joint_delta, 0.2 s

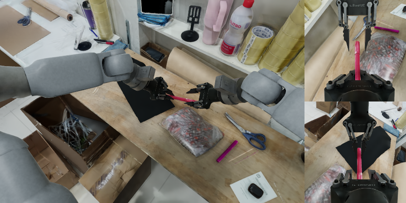R joints -130 -51 97 98 62 -23 -37, 525 15 192, 25 62 -74, 94 3 34, 42. L joints 115 42 -70 -101 -67 10 35, 531 72 167, 29 -61 -73, -94 -4 -35, 13. Camera 69 28 820, 53 15 -83, 28 -96 0

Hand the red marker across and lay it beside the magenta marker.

R478475498489498500523495 L500500500501500500500487
